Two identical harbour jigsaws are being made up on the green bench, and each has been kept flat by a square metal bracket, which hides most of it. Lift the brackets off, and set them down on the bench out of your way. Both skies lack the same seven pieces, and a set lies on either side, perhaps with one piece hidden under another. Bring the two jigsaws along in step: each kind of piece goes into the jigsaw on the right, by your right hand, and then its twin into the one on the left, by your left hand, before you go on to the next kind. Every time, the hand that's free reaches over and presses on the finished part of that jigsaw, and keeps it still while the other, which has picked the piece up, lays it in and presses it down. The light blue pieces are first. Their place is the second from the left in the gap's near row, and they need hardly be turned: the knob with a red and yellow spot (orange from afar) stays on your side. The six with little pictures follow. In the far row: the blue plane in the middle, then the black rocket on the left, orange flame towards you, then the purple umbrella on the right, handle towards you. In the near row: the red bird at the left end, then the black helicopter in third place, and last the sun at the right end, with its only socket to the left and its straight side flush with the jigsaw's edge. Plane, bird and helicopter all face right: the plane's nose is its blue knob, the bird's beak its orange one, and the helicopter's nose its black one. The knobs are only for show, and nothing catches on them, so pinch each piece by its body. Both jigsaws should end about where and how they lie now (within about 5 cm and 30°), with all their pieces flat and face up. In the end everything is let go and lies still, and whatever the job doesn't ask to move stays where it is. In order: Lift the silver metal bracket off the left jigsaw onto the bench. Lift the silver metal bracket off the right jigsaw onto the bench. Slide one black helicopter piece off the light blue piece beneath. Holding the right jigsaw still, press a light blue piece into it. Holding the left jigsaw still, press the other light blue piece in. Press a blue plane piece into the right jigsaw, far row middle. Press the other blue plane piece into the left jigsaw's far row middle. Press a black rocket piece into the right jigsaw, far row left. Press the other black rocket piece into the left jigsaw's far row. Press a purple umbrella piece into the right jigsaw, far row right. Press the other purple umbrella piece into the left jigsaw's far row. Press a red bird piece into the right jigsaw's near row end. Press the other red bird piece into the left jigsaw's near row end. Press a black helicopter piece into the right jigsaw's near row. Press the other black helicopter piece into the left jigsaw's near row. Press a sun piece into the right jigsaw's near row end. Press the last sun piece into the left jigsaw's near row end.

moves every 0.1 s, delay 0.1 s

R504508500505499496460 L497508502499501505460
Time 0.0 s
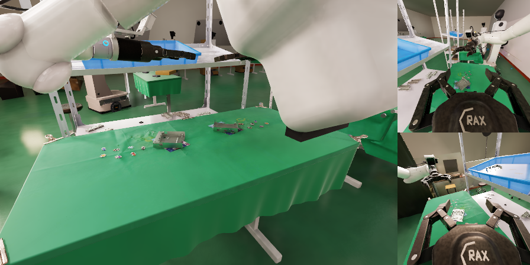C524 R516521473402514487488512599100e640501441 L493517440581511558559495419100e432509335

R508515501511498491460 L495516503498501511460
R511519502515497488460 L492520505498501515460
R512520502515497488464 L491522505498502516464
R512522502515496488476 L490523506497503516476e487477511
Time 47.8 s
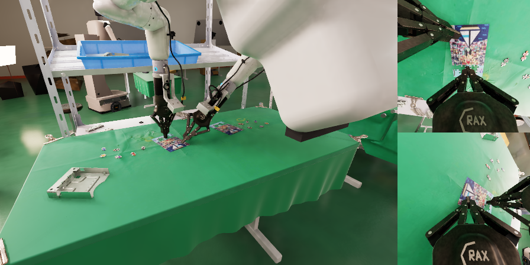C524 R483597435437571470424450542000e599504460 L463599447499600499424499435000e447478402

L499503499
R500501500 L499503499
L499503499
L499502499
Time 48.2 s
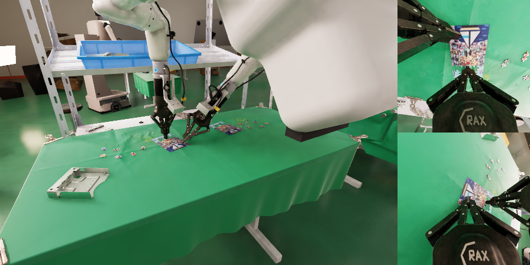C524 R483597435437571470424450542000e599504460 L463599447499600499424499435000e447478401

L499502499
L499501499
L499500499
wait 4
R500493500 L500493499
R500485500 L500485499
R509478509500499499500 L508482503501499498500
R516475520500499498500 L516483507502497496500
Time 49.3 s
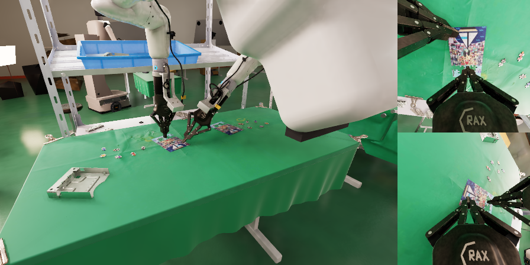C524 R485595434438572469423452542000e600502461 L463597446499600499424498435000e446476401

R517478521 L517486506502497496500
R517478521501500498500 L517487506502498497500
R521478520501499497500 L518487506502497496500
R517477521502499498500 L518488506502498496500
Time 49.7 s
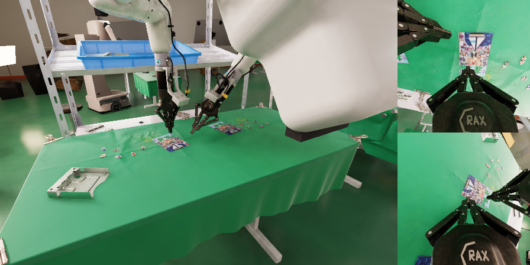C524 R494588440442575468420456540000e604494464 L470592448503600501426503432000e445474401

R519484522502500497526 L519490506502497495500
R521488522503500496526 L523492507502496494500
R523493524505500495520 L524495508503495493500
R524498524505500495505 L525498508503495493500
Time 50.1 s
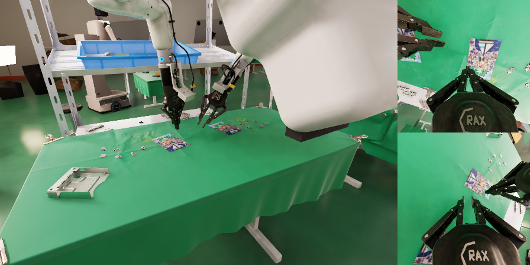C524 R504583448448580470417460538022e607487466 L477589450510599504430510429000e445474400

R525501523506499495500 L525501507503495492500
R525502525506499495500 L526501507503495492500
R525502524506499495500 L524502506502495492500
R525502524506500495500 L525501507503496492500
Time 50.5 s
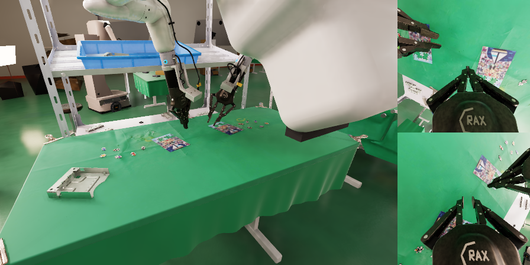C524 R515584456455586475413464534025e610482467 L487590452519598509437519425000e442477398

R525502524506500495500 L525501507503495492500
R524502523506500495500 L524501506502495492500
R524502523506499495500e506497499 L523501507502495492500
R524502523505499495500e505498499 L525501507502495491500
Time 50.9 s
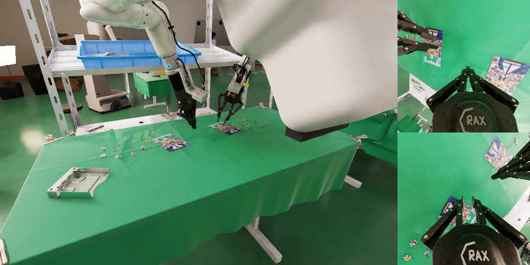C524 R526587465463591481410470530025e612479467 L496591454529595513445528422000e441481395

R524502523504500495500 L525501507502495491500
R525502524504500495500 L524502506501495491500
R524502524505499495500 L525501506501495492500
R524502524505499495500 L525501507502495492500
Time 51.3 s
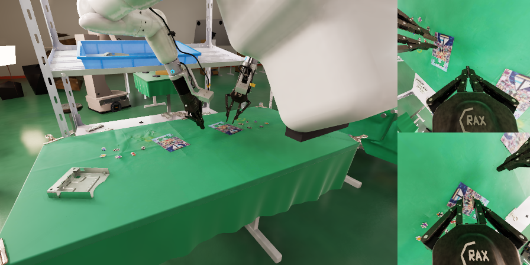C524 R538589473472595486407476527025e613478466 L505593457538591517454535419000e440486393

R524502524504499495500 L525500508502496491500
R525502524504499494500 L523502507501495491500
R524502524504499494500 L524501507501495491500
R522502523504499495500 L525501506501496492500
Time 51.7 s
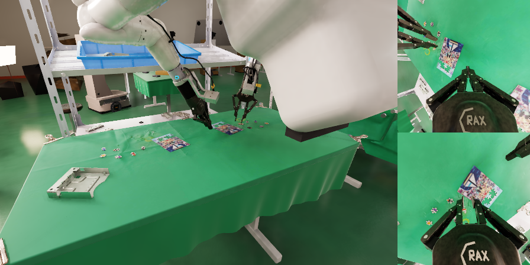C524 R550590481481598490404484524025e613476467 L515594459547585522463542417000e440492390

R523502523504499495500 L524501507501496491500
R524502523504499495500 L525500507501495491500e505521493
R524502524505499494500 L525501507500495491500
R523503523504499494500 L524502506500496492500
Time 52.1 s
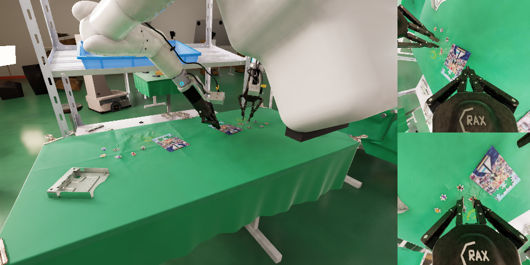C524 R561592489490599495403491522025e612475467 L524595461555579526474546415000e441499388

R511501514503499497500 L515500504500497494500
R509500513502500498500 L515499504501498495500
R510501514502499498500 L513500506501498496500
R512501515503500498500 L514501505500499496500
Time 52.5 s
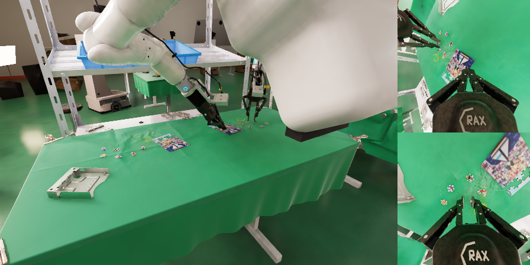C524 R568594495496600498402497520025e611475467 L530596462560575528480548415000e443504386

R506500510 L511499505500499497500
R504501509502500500500 L509498504
R503502509 L508499503501499498500
R503502508501500500500 L507500503
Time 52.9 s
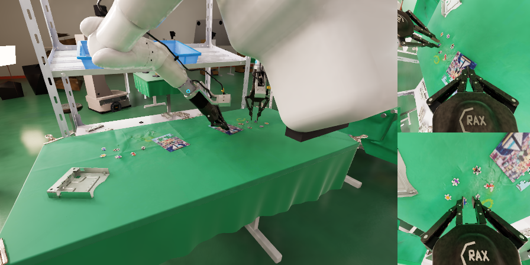C524 R573595498499600500402499520025e611475467 L534597464562573529483548414000e445507386

R503501508 L506500502
R502501507501500500500 L505499504
R501501507 L505500503500500498500
R500502507 L505501503
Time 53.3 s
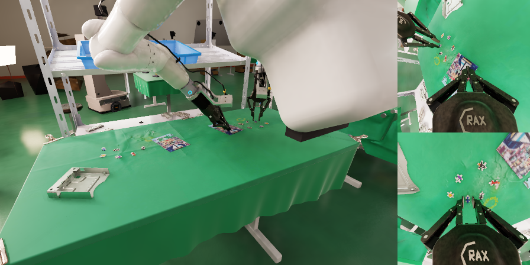C524 R576596500500600500402500520025e611475467 L535598464562572530483549415000e446508386

R498501505501500500500 L505499502
R496499503 L505497502
R495498503 L502497502
R496498503 L502497502
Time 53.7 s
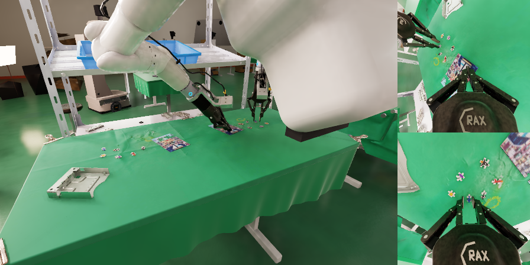C524 R577596501501600500402501520025e611476467 L536598464563572529484549414000e447509387

R496498503 L501497502
R496498503 L501497502
R496498503 L501497502
R497499502
R498500501
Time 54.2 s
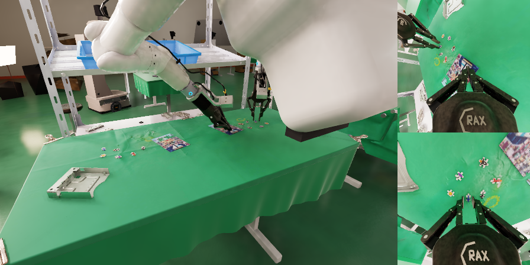C524 R576596501501600501402501520025e611475467 L537598464563572529484549414000e447509387

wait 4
R500502500
R500505499
R500506499
R501505499
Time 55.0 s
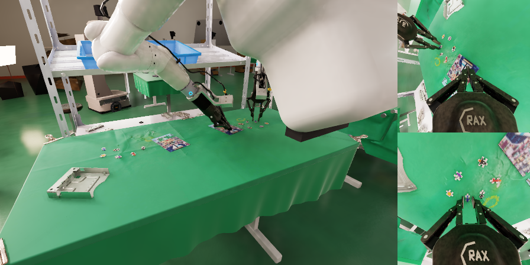C524 R575597501500600501402500520025e611476467 L537598465563572529484549414000e447509387

R501503500500500500492
R501502500500500500492
R501501501500500500487
R501500501500500500491
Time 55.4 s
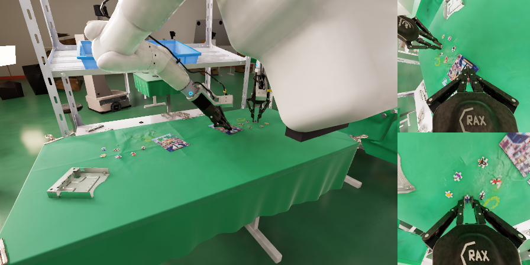C524 R575598501500600501402500520017e611476467 L537598465563572529484549414000e447509387

R501500500500500500494
hold
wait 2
R494492499500502500495 L500502500
R487483497500503500490 L500504500
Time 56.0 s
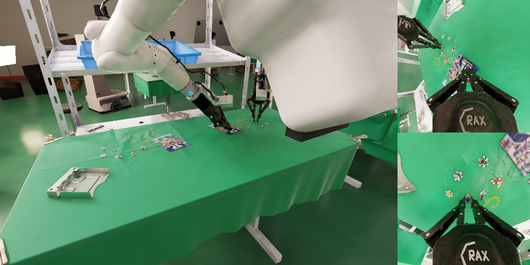C524 R575598501500600501402500521013e610476467 L537598465563572529484549414000e447509387

R476481495500506500490 L500504499
R469485493500509500490 L501504499
R465494491500511500490 L501503500
R465500491500512500490 L501503500
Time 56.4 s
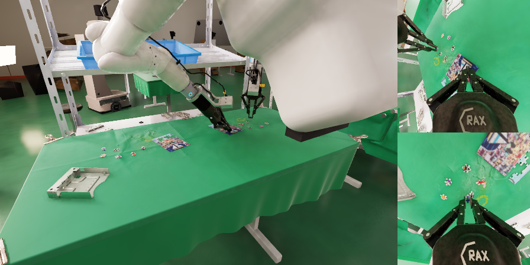C524 R566592499500600501406500533012e605474469 L537599465563572529484549414000e447509387

R466503492500512500490 L501502500
R466503493500513500490 L500502499
R466504492500513500490 L500502499
R466504492500513499490 L500502499
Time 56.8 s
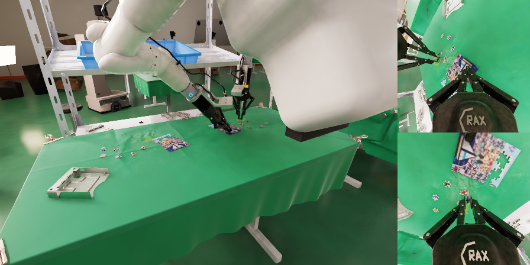C524 R552593496500600501414499551012e594475470 L537599465564571529484549414000e447510387

R466504492500513499490 L500502499
R466504491500513500490 L500502499
R469504492500511500490 L499502499
R474504494500509500490 L499502499
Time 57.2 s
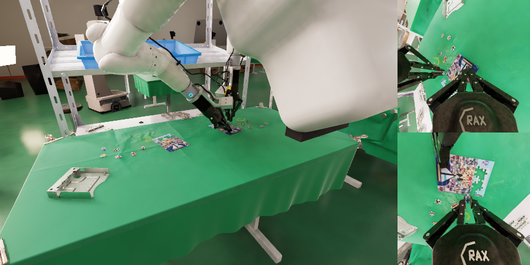C524 R539594493500600501426500567012e582476469 L537599465564571530484549414000e447510387

R478503495500508500490 L499502499
R483502496500506500490
R485502497500503500490
R488502497500502500490
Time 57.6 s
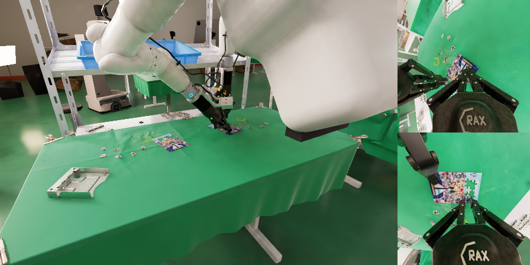C524 R531595491500600501433500574012e574477468 L537599465564571530485549414000e447510387

R490502497500502500490
R492501498500502500490
R492501498
R494501499500502500490
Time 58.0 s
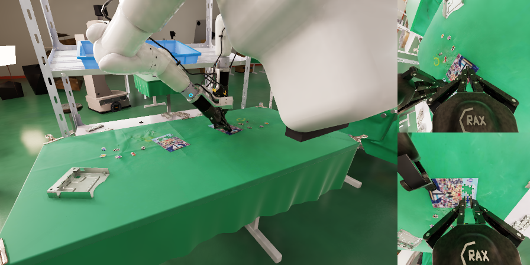C524 R528596490500600501435500576012e570478467 L537599465564571530485549414000e447510387

R495502499
R496502499e494497499
R497502499e495496499
R498500500 Le497496501
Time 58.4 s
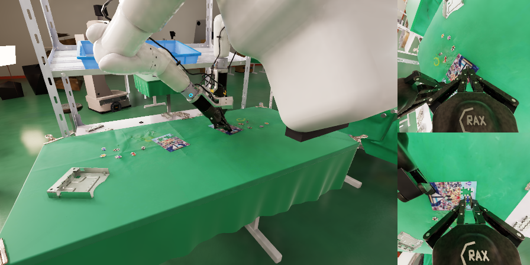C524 R526597489500600500436500577012e568478466 L537599465564571530485549414000e447510387

R499500501 Le497496501
L499501499
L499501499
L499501499
